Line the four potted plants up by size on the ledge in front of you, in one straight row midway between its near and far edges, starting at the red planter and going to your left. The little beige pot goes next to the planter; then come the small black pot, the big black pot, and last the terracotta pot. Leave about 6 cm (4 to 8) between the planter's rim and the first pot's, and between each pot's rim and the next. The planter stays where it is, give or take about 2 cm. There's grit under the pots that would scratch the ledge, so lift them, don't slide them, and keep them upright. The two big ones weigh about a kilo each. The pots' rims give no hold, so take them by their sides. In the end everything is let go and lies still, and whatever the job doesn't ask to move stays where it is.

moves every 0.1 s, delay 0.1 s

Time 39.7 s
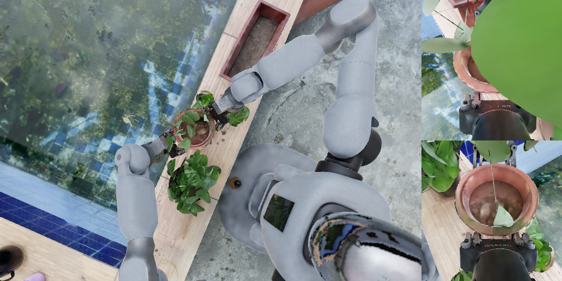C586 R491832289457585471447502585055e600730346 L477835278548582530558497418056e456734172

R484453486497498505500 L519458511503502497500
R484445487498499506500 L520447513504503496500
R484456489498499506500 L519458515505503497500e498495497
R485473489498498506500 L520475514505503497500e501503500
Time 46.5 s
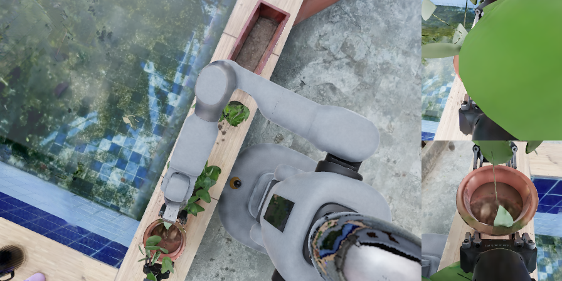C586 R460831195485585450404501530056e507723306 L457833178516583553597497476057e495709087

R501492479495499501500 L505496523506503500500
R501489479494499501500 L506493523505503500500
R501487479494498501500 L506491522505503500500
R500485479494498501500 L505489522505503500500
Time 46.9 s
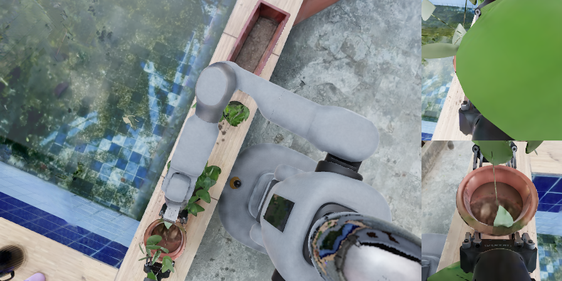C586 R460833195485585450405501530056e507725305 L457835178516583553597497476057e494709088

R501485479495498501500 L506489522505503500500
R501485479495499501500 L506489522506503500500
R501485479495499501500 L506489522506503500500
R501485479495498501500 L506489522505503499500
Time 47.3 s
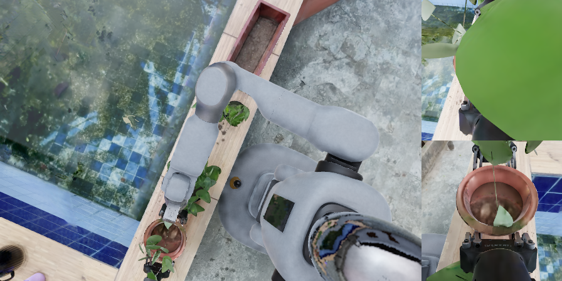C586 R460833195485585450405501530056e507725305 L457835178516583554597497476057e494709088

R501485479495498501500 L506489522505503499500
R501485479495498501500 L506489522505503499500
R501485479495498501500 L506489523505503500500
R500485480495498501500 L506489523505503500500
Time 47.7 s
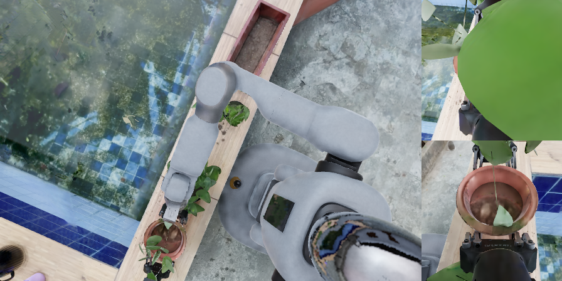C586 R460833195485585450405501530056e507725305 L457835178516583553597497476057e494709088

R500485480495499501500 L506489523505502500500
R501485480495499502500 L506488523506502500500
R501485479495498502500 L506488523506503500500
R502485479494498501500 L507488523505503499500
R502485479494498501500 L507488523505503499500
R501485480494498501500 L506488523506503500500
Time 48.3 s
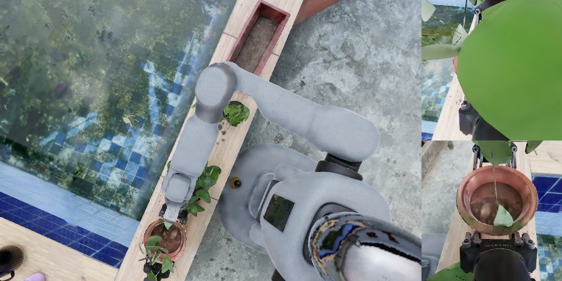C586 R460833195485585450405501530056e507725305 L457835177516583553597497476057e494709088

R501485480495498501500 L506488524506503500500
R501485480495499501500 L506488524506503500500
R501485480495499501500 L506488523506503500500
R501485480495498501500 L506488523506503500500
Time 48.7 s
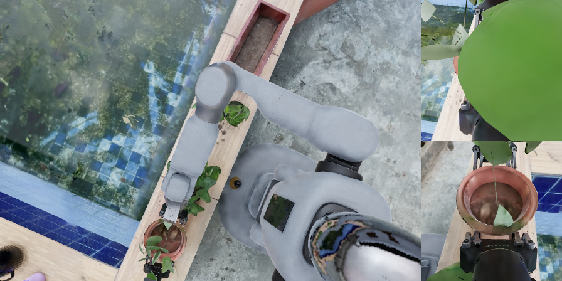C586 R460833195485585450405501530056e507725305 L457835177516583553597497476057e494709088

R501485480495498501500 L506488523505503500500
R501485480495498501500 L506488523505503500500
R502491492496499501500 L503493510504501499540
R503498505497500500500 L500497497502500499540
R503486506 L499489496502500500535
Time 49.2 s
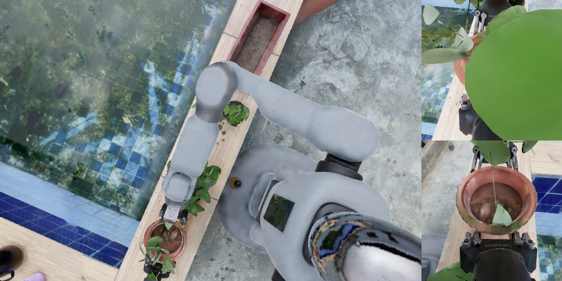C586 R461832195485584448405501530056e507725306 L457834178517582555597497475075e494709088

R503477507 L497482494500499501516
R505461512500502500500 L495470492500500501505
R510453520 L492463489
R512443525500504500500 L489454484501500501500
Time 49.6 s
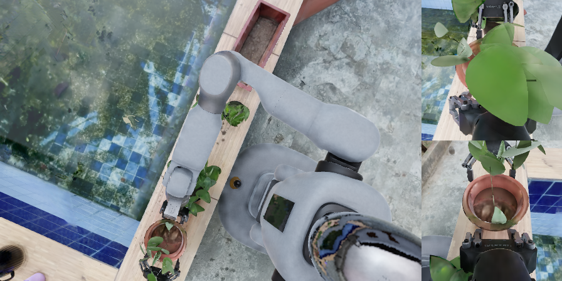C586 R462822199484584448405502532055e510719313 L458827174518582555597496475100e499706085

R513437526500506500500 L491448484
R513435526499508501500 L493443494503501502500
R512436528499509501500e531458532 L498441503503502501500
R510441532498510501500e536457531 L504444519503502501500
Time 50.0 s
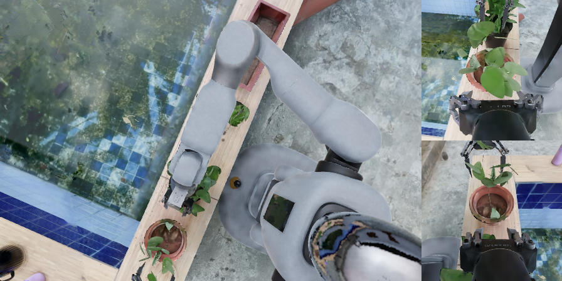C586 R467798211479584450409502542055e521706326 L457807169519581556596495474100e509701081

R505444537498512503500 L507449531504501501500
R503454544497514503500 L514458541504502500500e500496500
R502459547495514503500e557475531 L515464545503502501500e494498502
R501470554495516504500e563479528 L518470549503503501500
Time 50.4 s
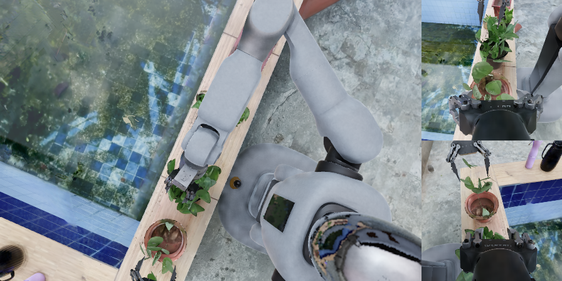C586 R468778227468581452418502558055e539694339 L460789181520578559596496473100e512700080

R501477558496516504500 L520474552504503500500
R506487559496516503500 L521479553504502500500
R505491560496516504500 L522482553503502500500
R507497561496516504500e570507511 L525486553503502500500
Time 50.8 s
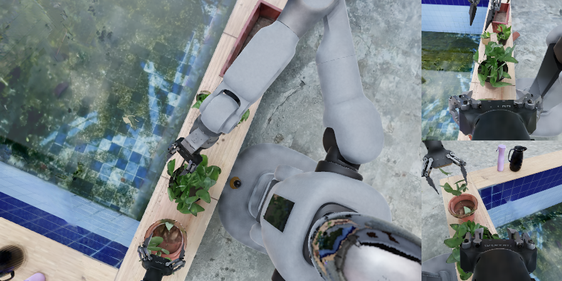C586 R468770252452576456433501575055e565691348 L468780201522575562596496471100e505703083

R508499560496516504500e569509505 L525489553504502501500
R509502561497516504500 L528494552504502500500
R510504560497515504500 L528496551504501500500
R510505561497515504500 L530502550503501499500
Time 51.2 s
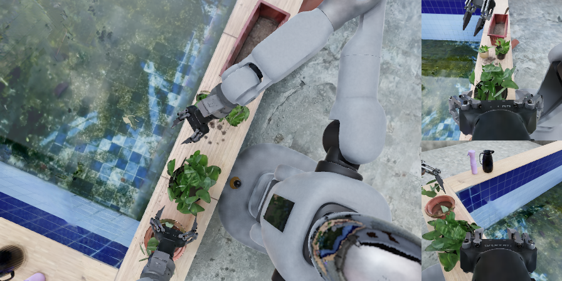C586 R471770277439571465451501587055e592696350 L478778222523572565595497470100e494708088

R510506561497516505500 L532506548503502499500
R509507563498517505500 L533511546503502499500
R511509562497516504500 L533514545503501498500e471532531
R511509562498516504500 L533518544503501498500e474535534
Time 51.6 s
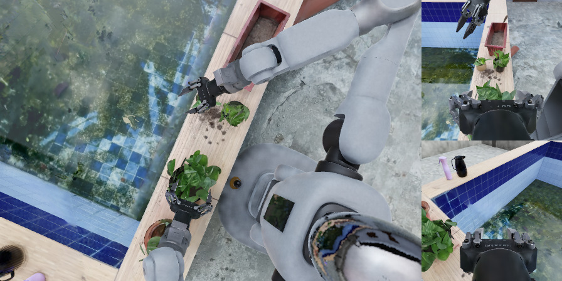C586 R475772302428566478471501596055e614704345 L490781242524569568595497469100e480717099

R511510564498517505500 L530517545504500499500
R511510562499516505500 L529523541504500499500
R512512563499516504500 L530530538503500498500
R512511563499517505500e516497490 L525534536503500498500
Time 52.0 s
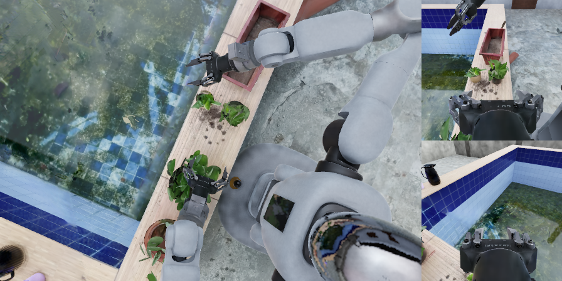C586 R480776327420560493493501600055e627709339 L502789260525565572595498469100e471731114

R512511564500517505500e511494493 L524536535503500498500e489525536
R513513560500516504500 L519537530503499498500e491520533
R512511558500515504500 L517536526
R512510549500513503500 L511532522501499499500
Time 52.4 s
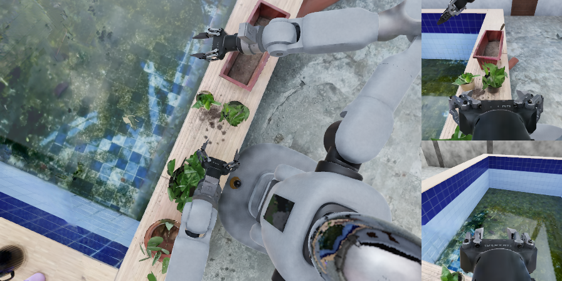C586 R484779351416553512515501599055e631708336 L511803274527560575595497469100e468743128

R510509544501511503500 L510527520
R508507532501508502500 L505521515
R506507525500507501500 L504516513e495503517
R502503512500504501500 L500508507e494497510
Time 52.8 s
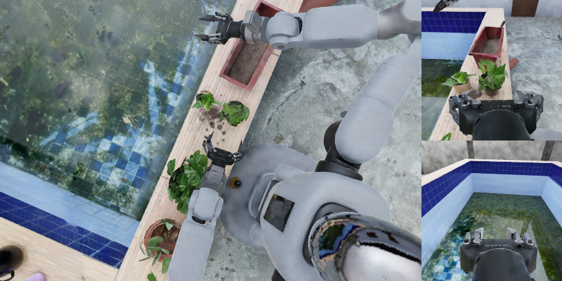C586 R488782367417550525529501596055e632708336 L516812282527559576595496469100e468750136

R501502503 L498503502
R501500499
hold
hold
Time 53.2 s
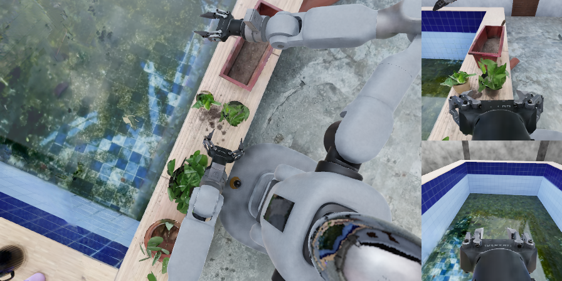C586 R488782369417549527531501595055e631708336 L516814283527559576595497469100e467750140

L501509508498499501500
L504517515495499502500
L509528525492500503500
L509535531491500503500e496509557
L510539534494500502500e498507556
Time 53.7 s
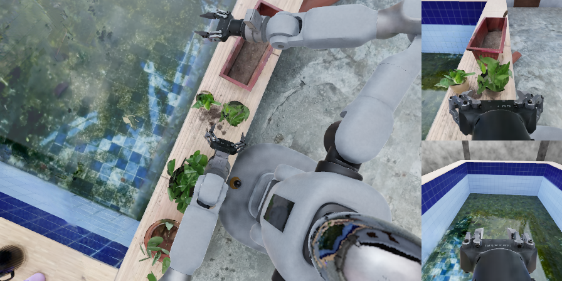C586 R489782369417549527531501595055e631708336 L518821291524566571595497470100e467754151

L506541533496500502500
L504534525
L503525520
L501517512e500497519
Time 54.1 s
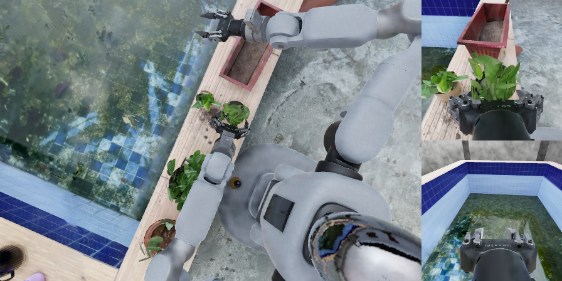C586 R489782369417549527531501595055e631708336 L522835303523569568595497470100e468757168

L502511508e497493516
L499505504
L500502501
hold
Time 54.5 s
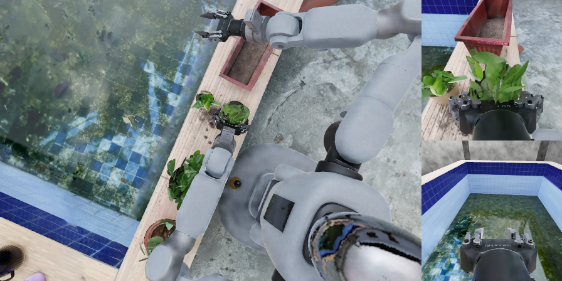C586 R489782369417549527531501595055e631708336 L522839306523569568595497470100e468756174

hold
hold
L500500500501500500460
L500500500500500500460
L500501499500500500467
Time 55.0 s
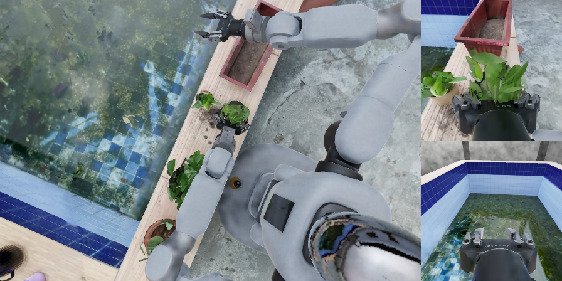C586 R489782369417549527531501595055e631708336 L523838306523569569595497470092e468756174

L500500500500500500485
L500500500500500500485
L500500500500500500485
L500496500
L500492500
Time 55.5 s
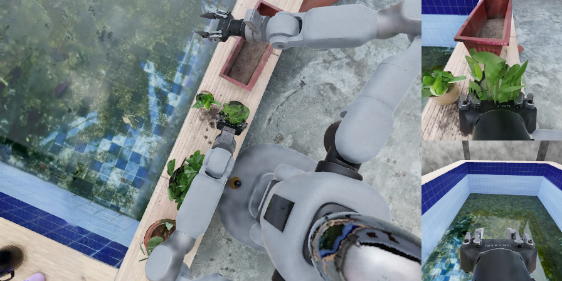C586 R489782369417549527531501595055e631708336 L523838306523569568595497470075e468756174

L500483500
L499473503e489484503
L499471507e488481506
L500477505
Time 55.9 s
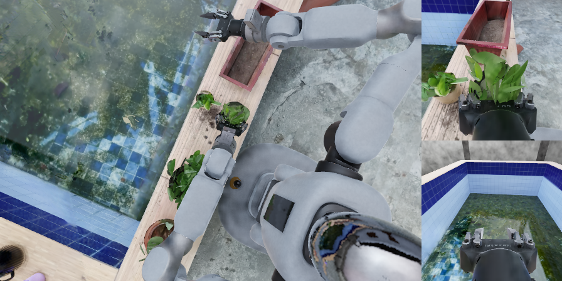C586 R489782369417549527531501595055e631708336 L522833305523570568596497471075e466753173

L505490501
L503494502
L500496502
L500496502
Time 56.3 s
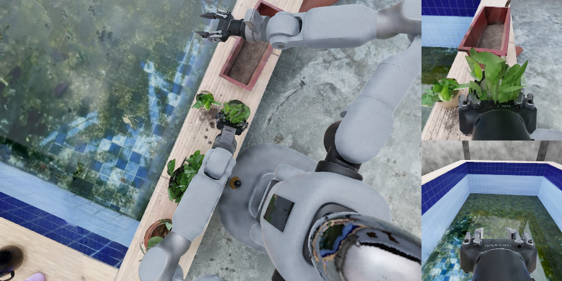C586 R489782369417549527531501595055e631708336 L523830305523570568595497470075e464751174

L500496502
L500496503
L500497502
L500497502
L501497502
L500498502
L500498502
L500498502
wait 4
L495495493500507500490
L490489486500515500490
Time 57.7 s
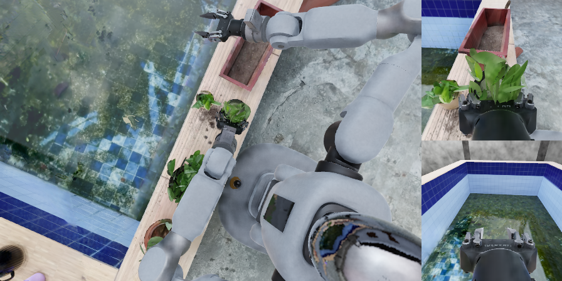C586 R489782369417549527531501595055e631708336 L523828305525569568595497468075e463749174

L479487479499520502490
L478489474499524502490e479450498
L475488473499525501490e483454500
L472490471498525502490
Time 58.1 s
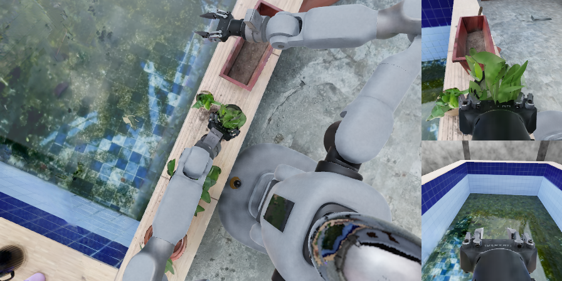C586 R489782369417549527531501595055e631708336 L519820298546568557580497440075e456733173

L470493470499525502490
L471496470499525501490
L470512467498523501490
L470524467499522502490e503508511
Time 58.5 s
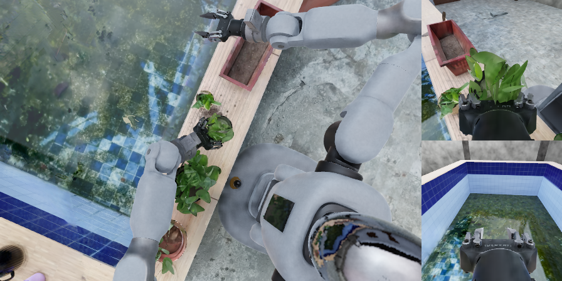C586 R489782369417549527531501595055e631708336 L511816285563568536551498414075e453722176

L476542472498514501490e507524508
L484550483498507500490
L493542492
L495535494
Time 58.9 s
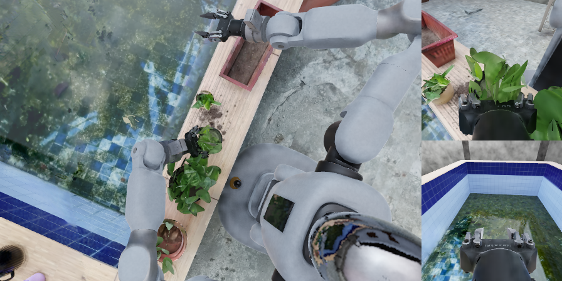C586 R489782369417549527531501595055e631708336 L505830276569569523534498406075e455729180

L496524495e506518499
L498517495e505515498
L499506499
L498502500
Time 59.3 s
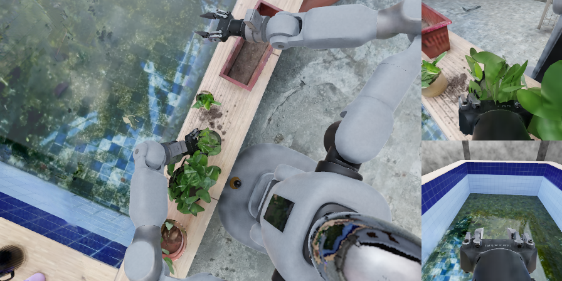C586 R489782369417549527531501595055e631708336 L504838275568570522533497406075e458735181

L498502499
L498502499
L498502499
L499502499
L499502499
L499502499
L499502499
L499501499500500500521
L499501499500500500521
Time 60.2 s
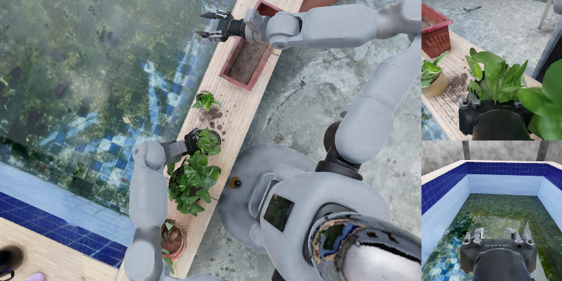C586 R489782369417549527531501595055e631708336 L504839275568569522534497406076e458735181

L496488498500500500518
L493475497500500500506
L490461500
L491455501500499500500e492484483
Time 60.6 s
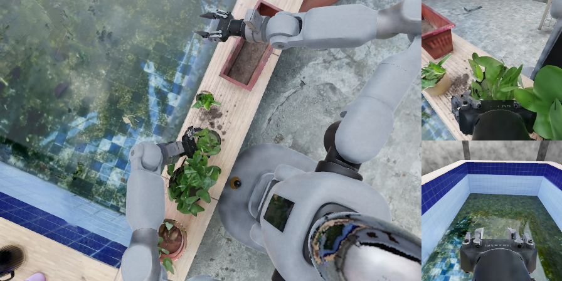C586 R489782369417549527531501595055e631708336 L501833274568570523534497406095e456732178

L492444505500496500500e492482479
L492437509501494500500
L491437515502489499500
L489444518501484499500
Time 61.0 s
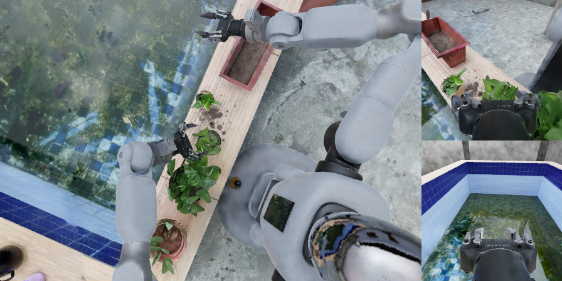C586 R489782369417549527531501595055e631708336 L496810278566570529543497410095e453724170

L485471515502479498500
L483490515503476496500e503515467
L484516510502475495500e508530467
L486524513504475496500
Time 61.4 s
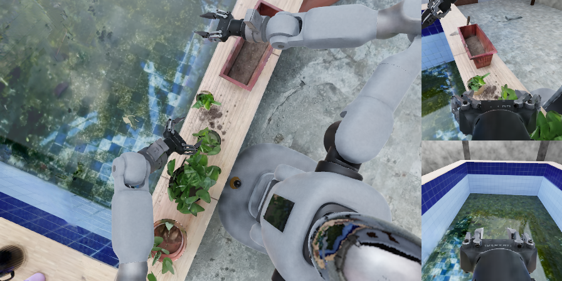C586 R489782369417549527531501595055e631708336 L487801286555566551569498428095e453724159

L493530513504479496500
L497533514503483496500
L503528515502489498500
L506522515501494499500
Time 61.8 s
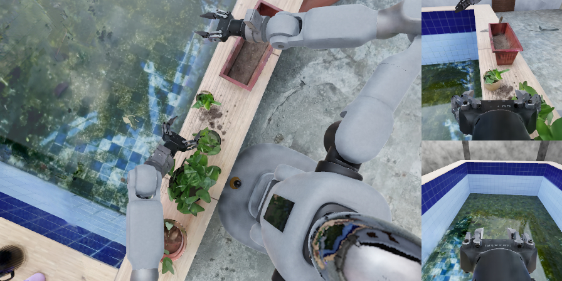C586 R489782369417549527531501595055e631708336 L482813292540561568587497451095e457735153

L505510510
L502503503
hold
hold
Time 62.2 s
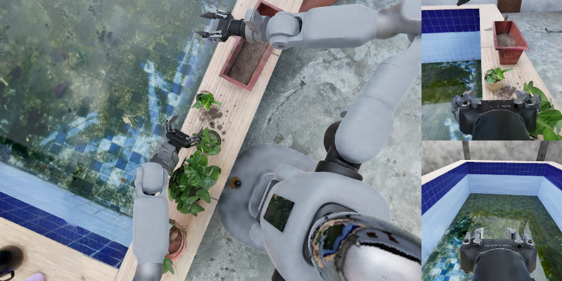C586 R489782369417549527531501595055e631708336 L484817295538561570589497454095e458739156

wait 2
L506503511497500502500
L511507521493501503500
L522512535489502505500
L522520539487501507500
L523534535490501505500
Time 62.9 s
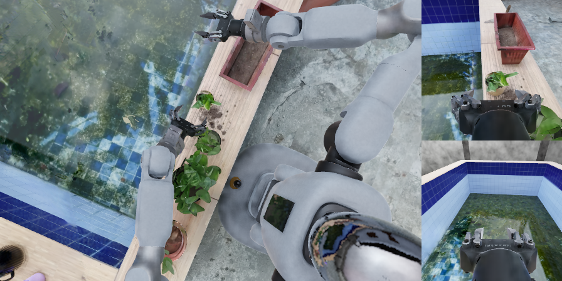C586 R489782369417549527531501595055e631708336 L488820306535570563589497454095e458740169

L517545528494500503500
L507549514495499501500
L507538510
L501526505
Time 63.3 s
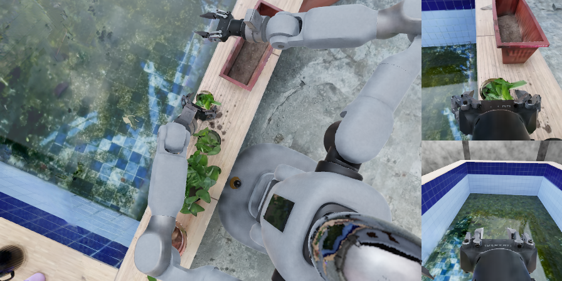C586 R489782369417549527531501595055e631708336 L495834317533575558589497454095e463744186

L503519502
L502510499
L503506498
L503504497
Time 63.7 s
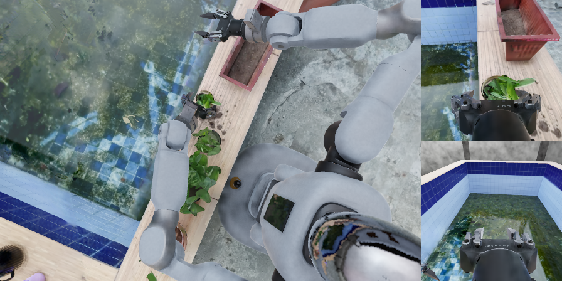C586 R489782369417549527531501595055e631708336 L495839319532575557589497454095e466747189

L503504497
L503504497
L503504497
L503503498
L502502499
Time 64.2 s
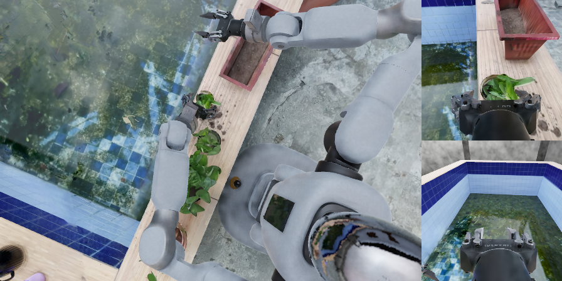C586 R489782369417549527531501595055e631708336 L496840318532576557589497454095e466747189

hold
hold
hold
hold
L500500500500500500460
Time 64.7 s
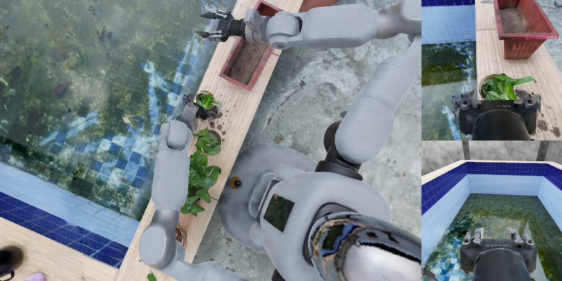C586 R489782369417549527531501595055e631708336 L496840318532576557589496454095e466747190

L500500500500500500460
L500500500500500500465
L500500500500500500483
L500500500500500500484
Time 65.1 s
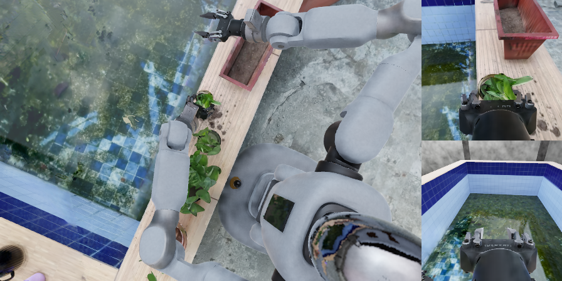C586 R489782369417549527531501595055e631708336 L496841318533576557589496454068e466747189

L500500500500500500484
L500496500
L500492500
L500482500
L499474501
L498474504
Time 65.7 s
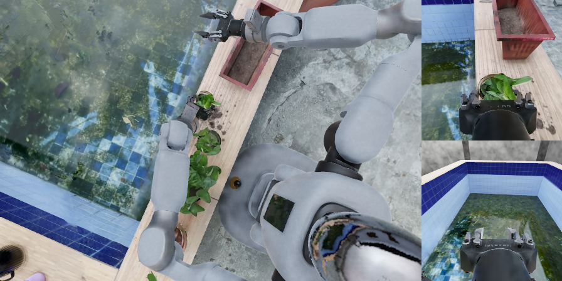C586 R489782369417549527531501595055e631708336 L496838317533577555588496454068e465745189

L499478505
L499487503
L499491504e497494500
L499493504e498495501
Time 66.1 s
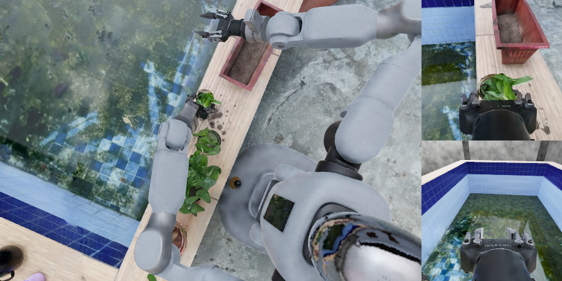C586 R489782369417549527531501595055e631708336 L496832317533576556589496454068e463743188

L499496502
L501498501
L501498501
L501498501
L500498501
